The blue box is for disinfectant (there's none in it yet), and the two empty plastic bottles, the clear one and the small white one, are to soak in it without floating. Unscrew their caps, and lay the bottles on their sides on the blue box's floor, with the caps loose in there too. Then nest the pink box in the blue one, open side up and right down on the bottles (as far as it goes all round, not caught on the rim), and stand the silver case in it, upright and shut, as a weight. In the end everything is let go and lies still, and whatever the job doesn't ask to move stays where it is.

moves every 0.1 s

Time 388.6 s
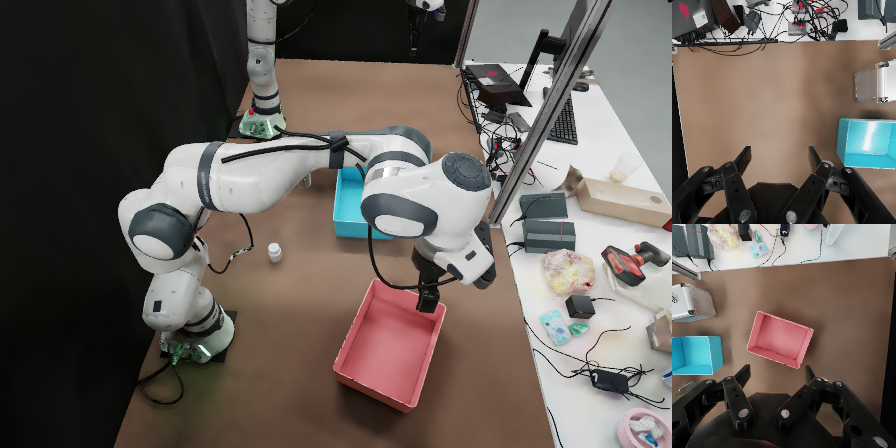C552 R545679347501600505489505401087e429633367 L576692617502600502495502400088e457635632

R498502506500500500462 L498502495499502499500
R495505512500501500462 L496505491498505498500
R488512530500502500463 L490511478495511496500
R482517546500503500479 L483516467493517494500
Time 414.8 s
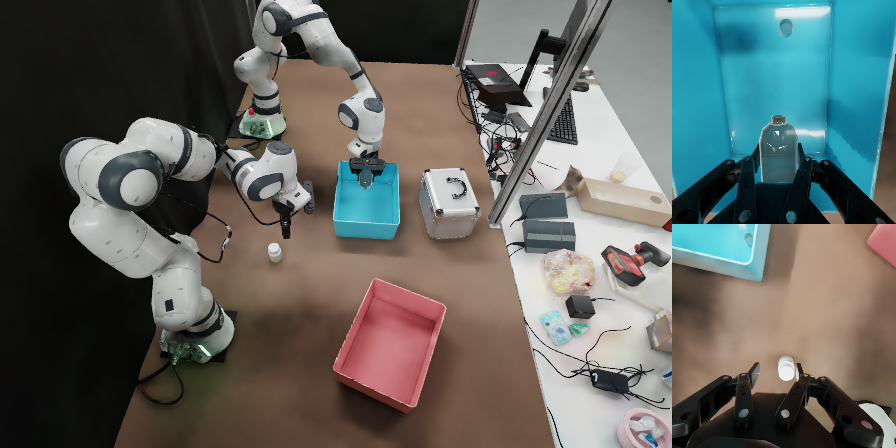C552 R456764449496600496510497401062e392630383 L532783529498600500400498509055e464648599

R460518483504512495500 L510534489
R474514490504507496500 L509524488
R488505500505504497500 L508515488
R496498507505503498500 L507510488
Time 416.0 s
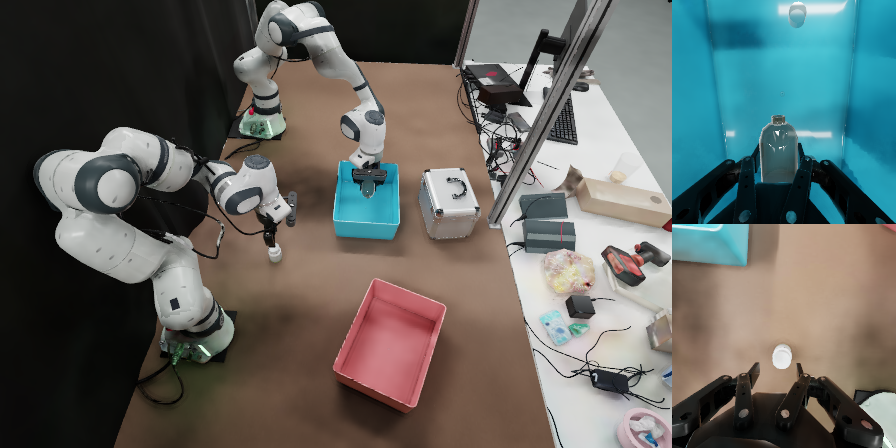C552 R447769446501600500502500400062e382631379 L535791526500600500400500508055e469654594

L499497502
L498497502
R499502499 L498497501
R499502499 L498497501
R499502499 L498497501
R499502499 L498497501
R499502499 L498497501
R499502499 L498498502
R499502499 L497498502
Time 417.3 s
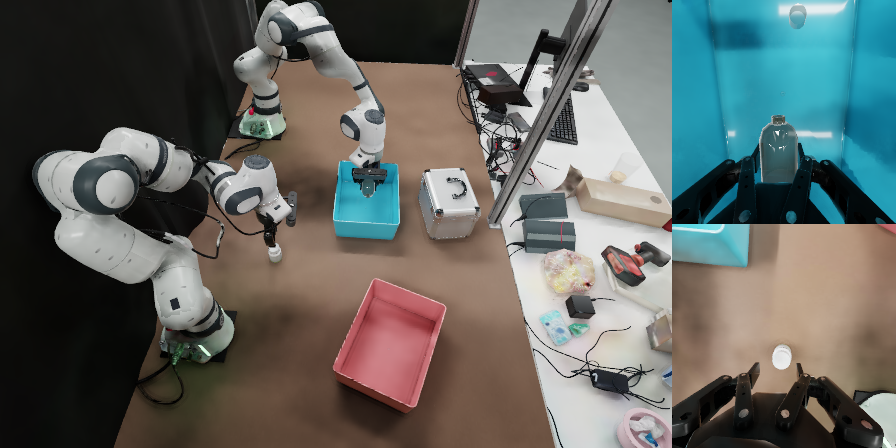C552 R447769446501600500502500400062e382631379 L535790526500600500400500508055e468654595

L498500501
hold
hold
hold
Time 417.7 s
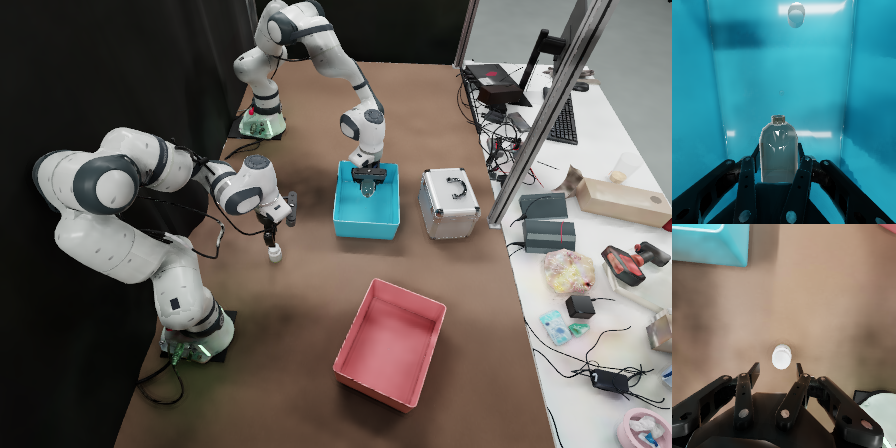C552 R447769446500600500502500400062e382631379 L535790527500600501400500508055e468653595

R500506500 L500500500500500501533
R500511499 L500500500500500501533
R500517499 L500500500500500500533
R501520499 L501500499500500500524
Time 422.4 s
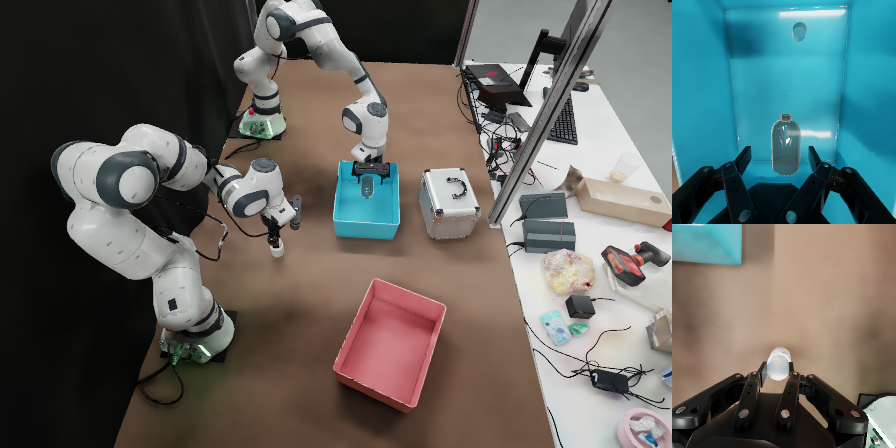C552 R451770447499600499499499400038e390630382 L537780526500600500400500508088e466650598

R527423546511507501490 L493430511488501502500
R529434559514509503490 L490432512482501503500
R532450569516512506490 L487440513476502503500
R534463574517514508490 L487447513474502502500
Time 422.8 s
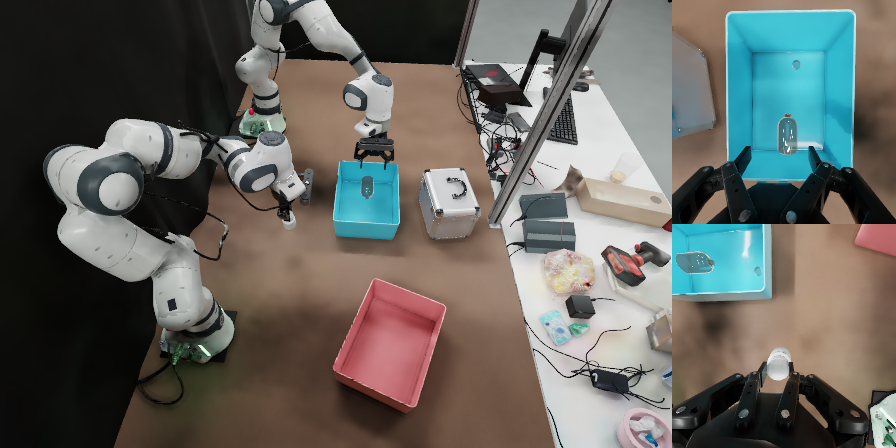C552 R462751462502599510490511401038e387630381 L538761526497598482400498507088e460641608

R536471579518515511490 L488454512472502501500
R539475584520515512490 L489459511472501500500
R540475587520515512490 L491461510472501500500
R540474588520515511490 L492461510473500499500
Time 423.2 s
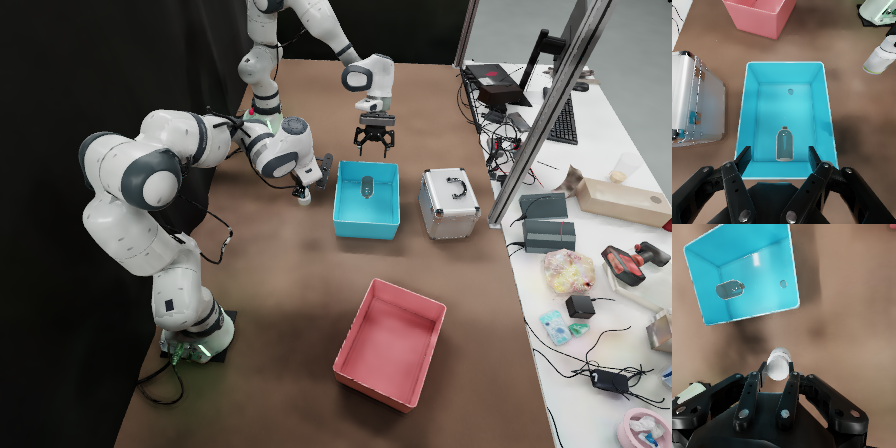C552 R475744482500596527474526407038e404630385 L537748527493589454400497508088e454636616

R542473587520516511490 L493461510474500499500
R545472584520516510490 L492461509475500499500
R555476573520516509490 L492468509480500499500
R565479563520516509490 L492474508485500499500
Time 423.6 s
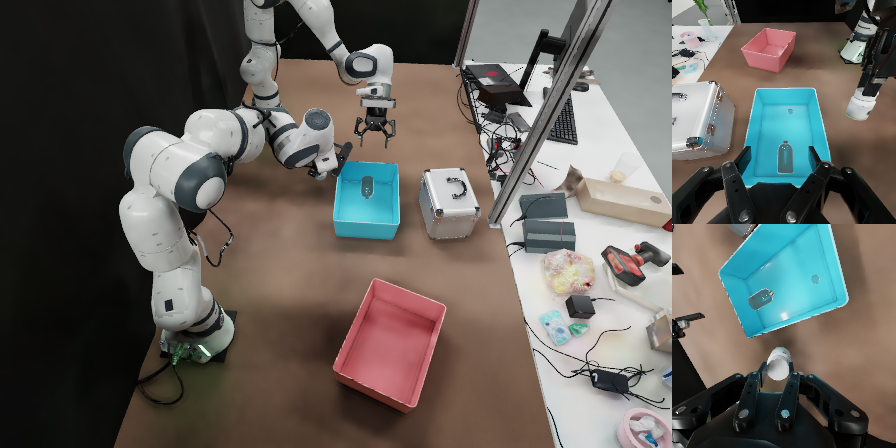C552 R490738503500589545456540420038e424633389 L537739528492575435400498509088e450633621

R576487544520515509490 L492483506490500498500
R583492531520515509490 L493489504494500498500
R582496520519514508490 L494493504496499498500
R578496516518513507490 L494494504497499498500
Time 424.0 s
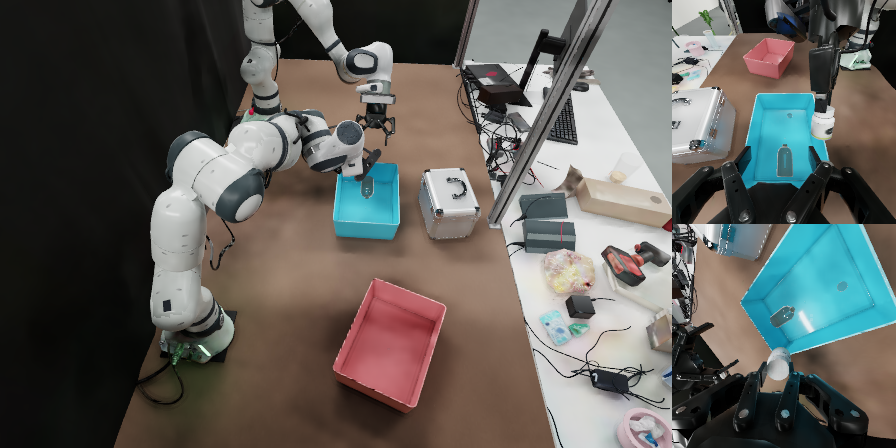C552 R515738509503581559439548437038e441641391 L536737528492573432400498509088e448633622

R564495515516510505490 L494494504497499498500
R553492516515508504490 L494494505497499498500
R536490516512504502490 L494498502498499498500
R524489515510502501490 L496502499
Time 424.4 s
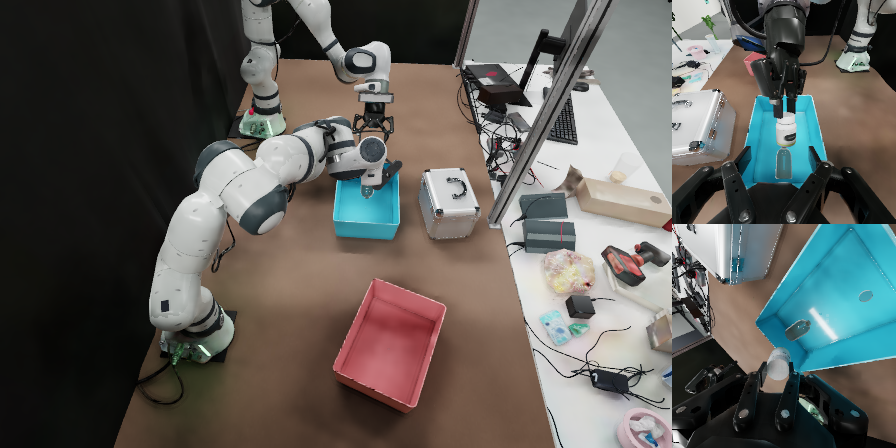C552 R532740509507575566431551449038e452648391 L535736528493571430400499509088e447632622

R512487514507500501490 L498512490
R504486513506499500490 L500520481
R499486512505498500490 L501527473
R497486511505498500490 L502533468
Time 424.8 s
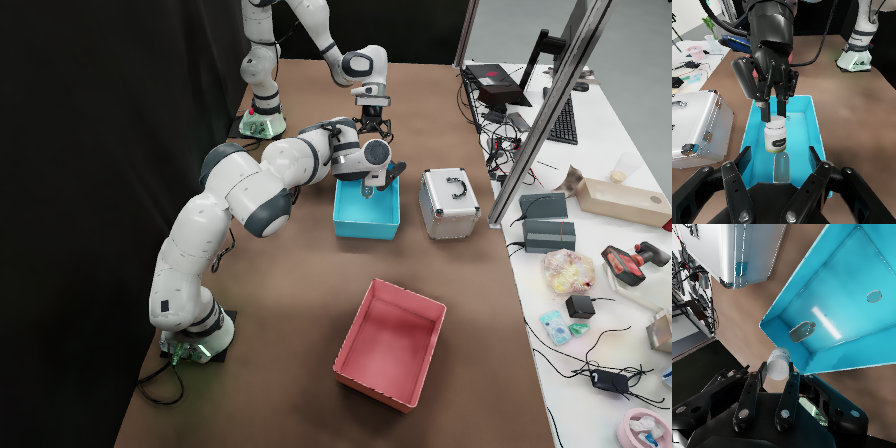C552 R534740510507573568430552451038e454649391 L532739525494571430400499509088e447632621

R497487511504498500490 L505531471
R497487511504498499490 L507526475
R497489509504498499490 L511517481
R497493506 L512510485
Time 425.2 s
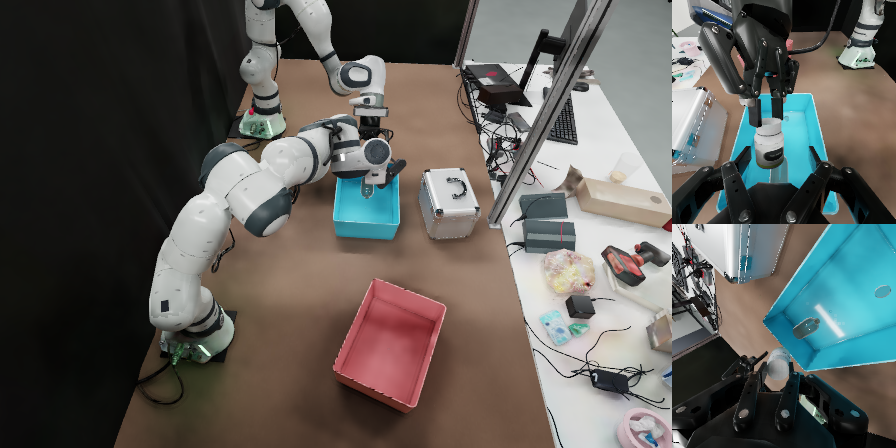C552 R534737512507571570431554452038e454649391 L531745521493572431400499509088e451634619

R497497503 L512506488
L510505489
L510505490
L508506491
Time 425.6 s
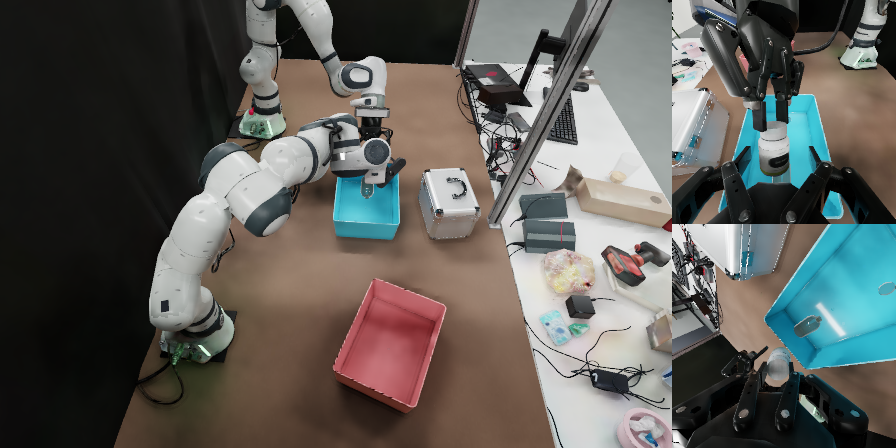C552 R534737513507570571432555452038e453649391 L533745519494571430400500508088e453635618

L506506493
L504504496
L502502499
L501499502
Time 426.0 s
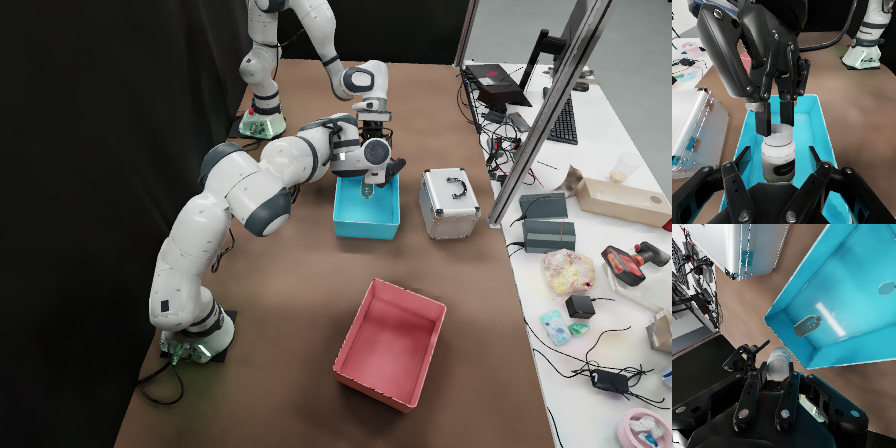C552 R534737513506570571431555452038e453649391 L534747517494571430400500508088e455636617

L500497503
L499497503
L498497502
L497498501
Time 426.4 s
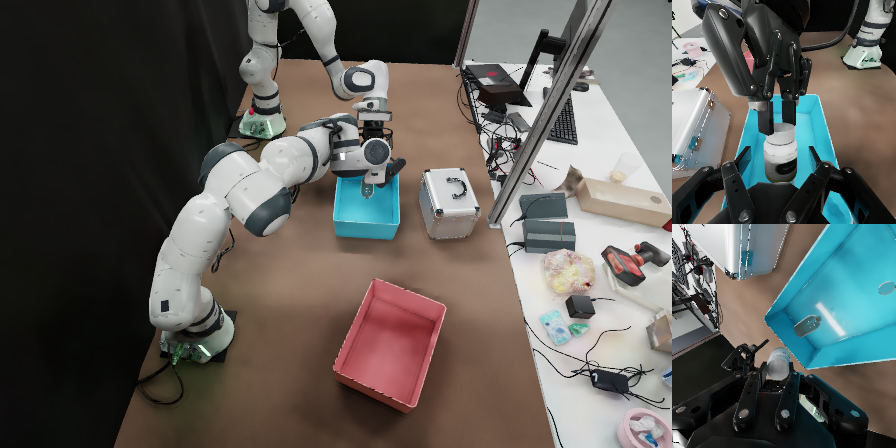C552 R534737513506570571431555452038e453649391 L535747517494571430400500508088e455636617

L497498501
L497497502
L498498502
L498498502
L497498502
L497499502
L497500502
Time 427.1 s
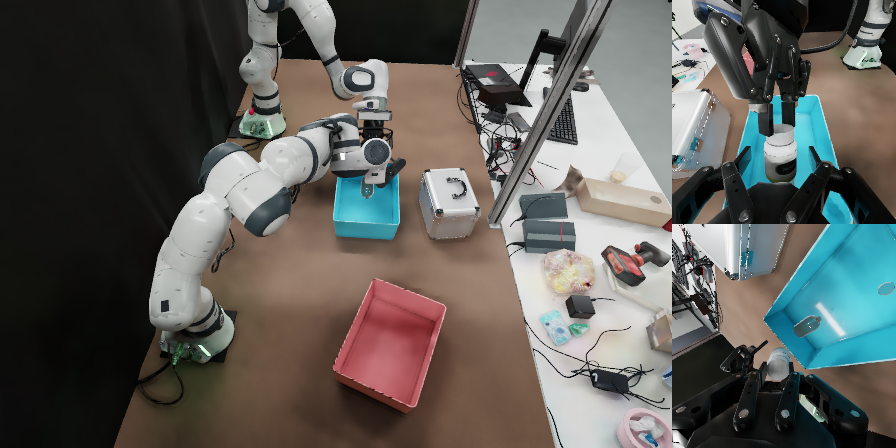C552 R534737513506570571431555452038e453649391 L535747517494571430400500508088e455636617

L497500502
L497501502
L498500501
hold
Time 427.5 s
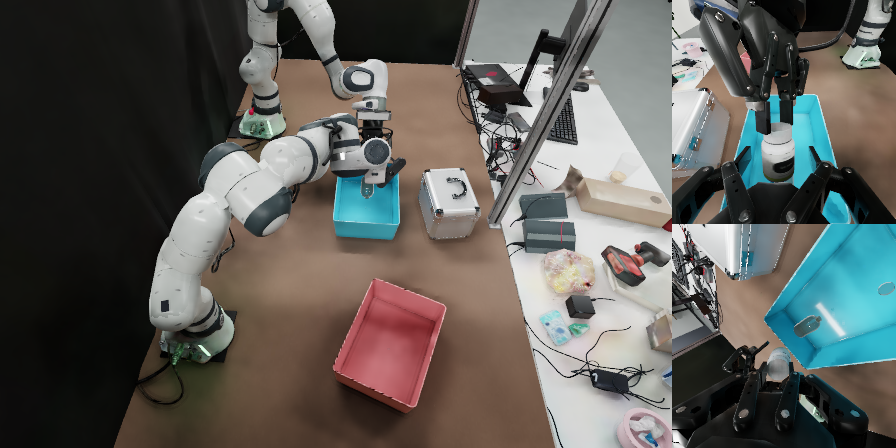C552 R534737513506570571432555452038e453649391 L534747518494571430400500508088e455636617

hold
hold
hold
L500500500499500500460
L500500500499500500460
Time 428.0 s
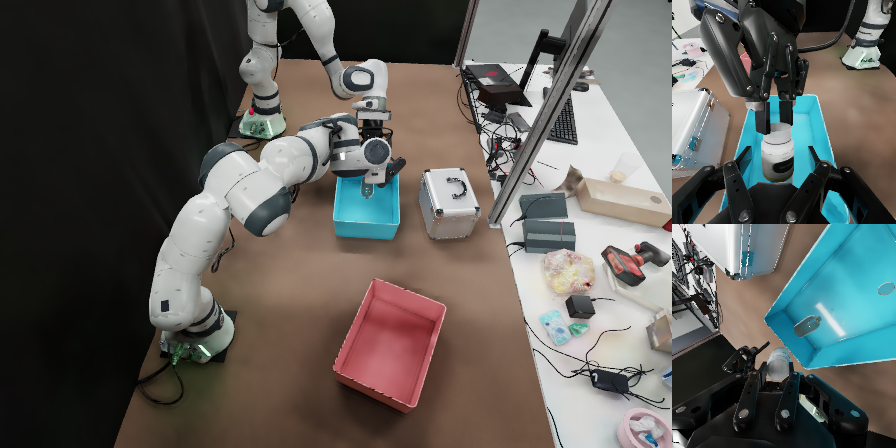C552 R534737513506570571432555452038e453649391 L534747518494571430400500508077e454636617

L500500500500500500460
L501500501500501500460
L501500501500501500460
L500500500500501500460
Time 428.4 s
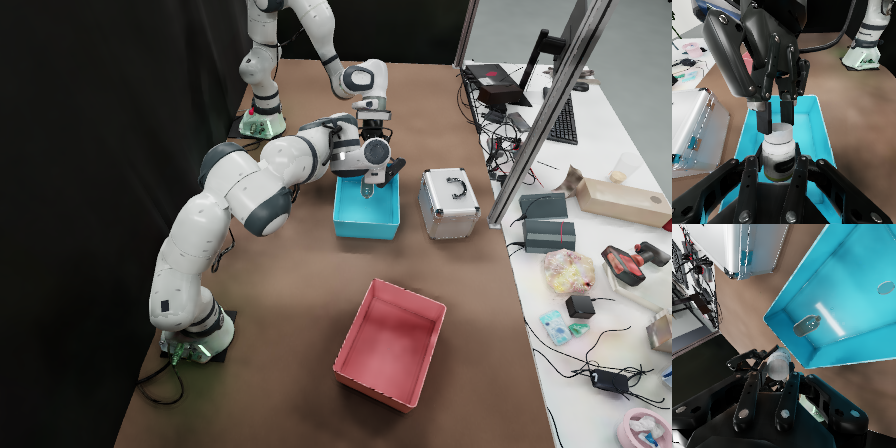C552 R533737513506570571431555452038e453649391 L534747518494571430400499508047e454636617

L500500500500501500460
L500500500500501500460
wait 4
R502500499499490490490
R502500499498481480490
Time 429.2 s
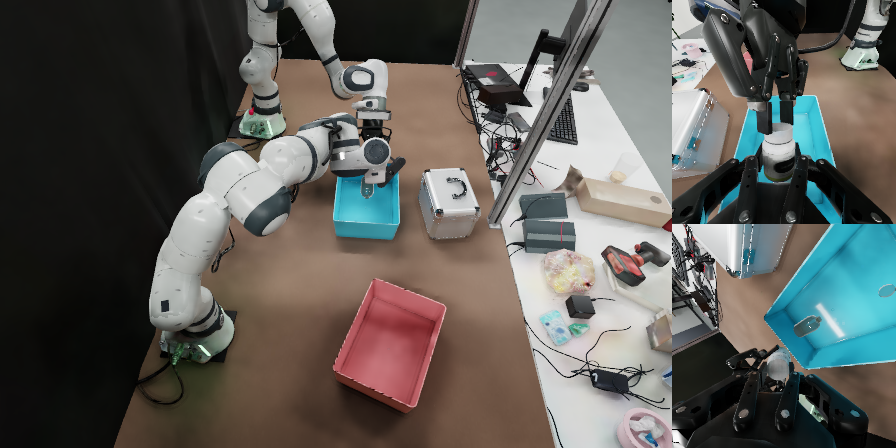C552 R533737513506570571436557448038e453649391 L534747518494571430400499509047e454636617

R502500499497466466490
R502501499496455455490
R502501499495448448490 L502501500
R503502500495446446490 L503502501
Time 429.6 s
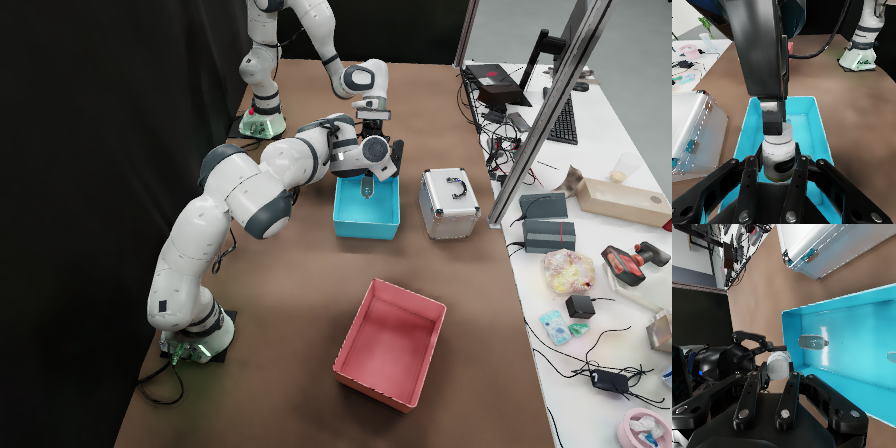C552 R533736512507571570496570429038e454649389 L533746517492570429400499510047e454636617

R504504501496445446490 L504503502
R504505501496444446490 L504503503
R504505500496443446490 L504504503
R504506500496443446490 L503504503
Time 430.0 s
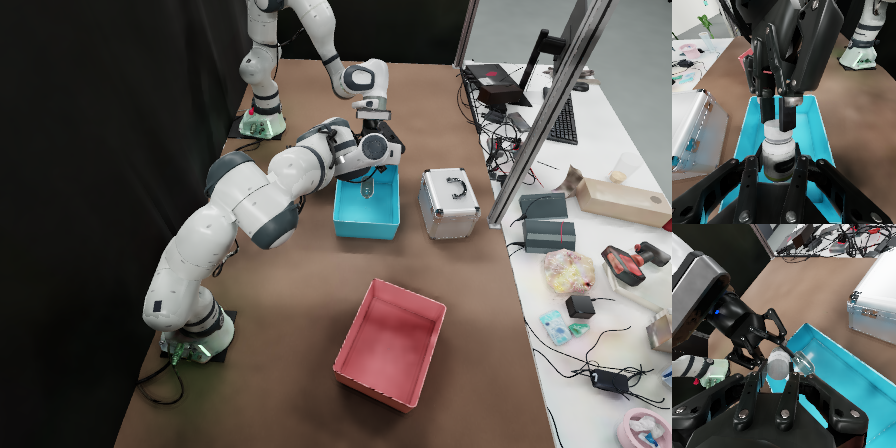C552 R533735512507572569571546446038e458651384 L533747518493571430400499510047e455636617

R504507500497446449490 L502504502
R503507500498449451490 L502504502
R503504498499466467490 L502505505
R503501495501481482490 L502507507
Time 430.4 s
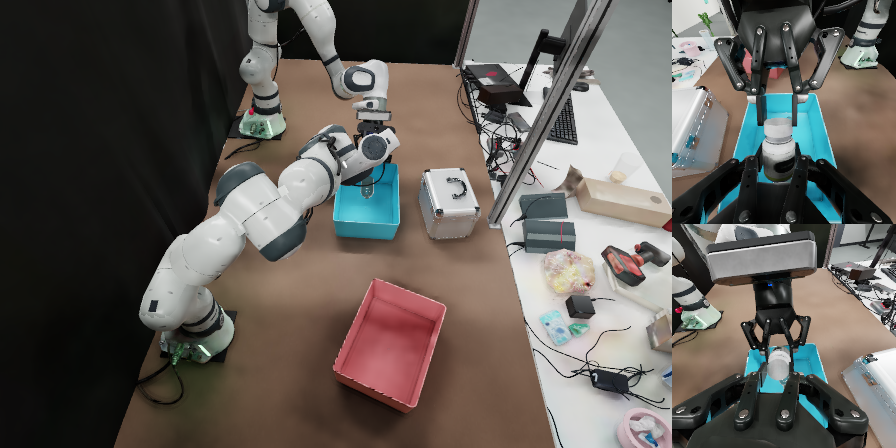C552 R533736513506571570599505486038e462655380 L534748519493571430400499509047e455636617

R503496490501492493490 L502508509
R503492486501496497490 L502508509
R502485481500497498490 L500507505
R501480477498498499490 L497506501
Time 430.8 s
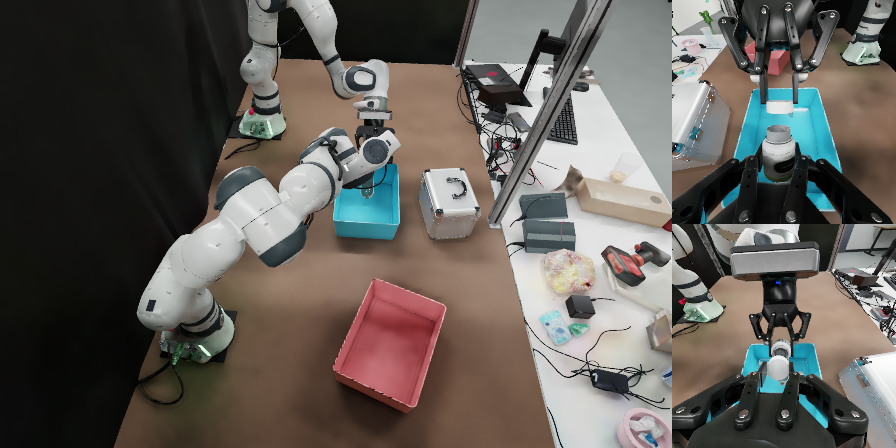C552 R534735509506571570599502490038e462654377 L535750523494572431400500509047e456636618

R502492472491498499490 L496504498
R503504468485498499490 L496503496
R505523464476499500490 L497502495
R509536461470500501490 L497502495
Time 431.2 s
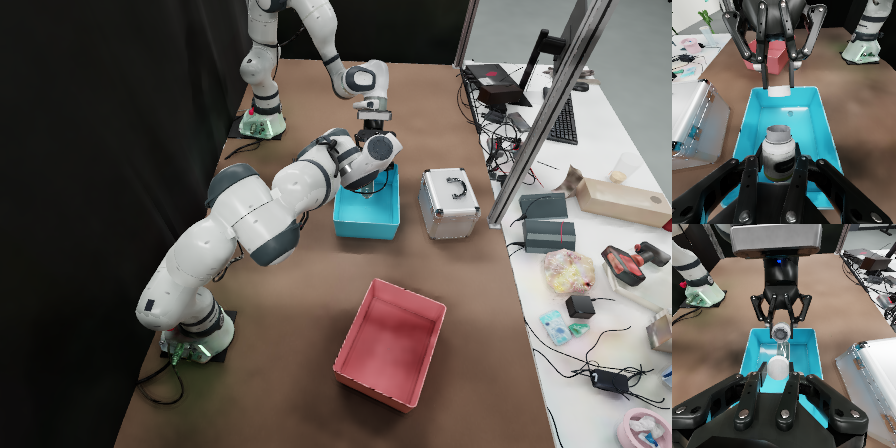C552 R533740499502581558600502493038e459651376 L535751523494572431400500509047e456636618

R513543462466502501490 L497502495
R516544465464502500490 L497501495
R517547467465502500490 L498501495
R518552467465502501490 L498500496
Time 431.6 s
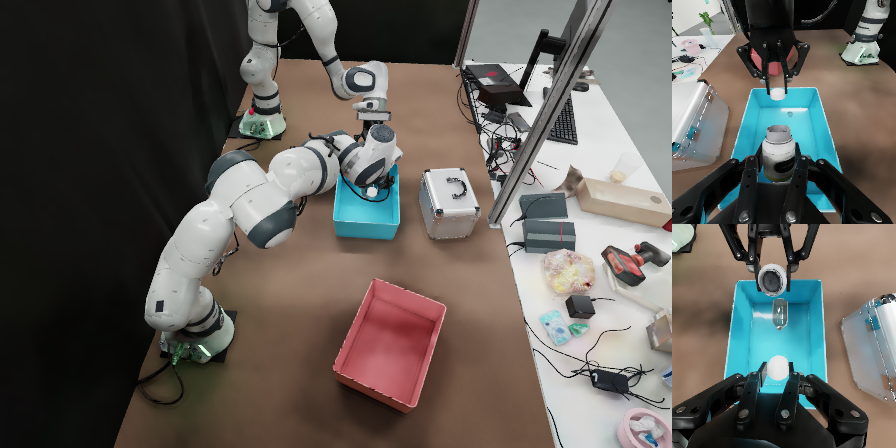C552 R534755486500597525600501493038e457652386 L534751523493571430400499509047e456636618

R518561473471502501490 L499500497
R518571480477501501490
R517576490486501500490
R515577496492501500490
